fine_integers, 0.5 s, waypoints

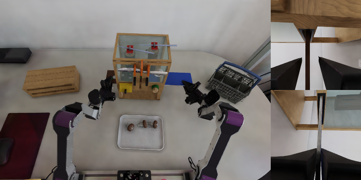R 505 -303 120, 82 57 0, 0 0 100, 6. L 531 139 116, 94 -33 -1, -1 1 -100, 37. Camera 5 1 848, 52 -1 -85, -1 -100 1
50514,-30320,12024,8571,16370,16469,595,53068,13911,11636,-10325,14637,-14474,3740

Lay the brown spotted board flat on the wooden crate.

50490,-29241,12130,8444,16401,16484,0,53067,13919,11621,-10330,14640,-14469,3768
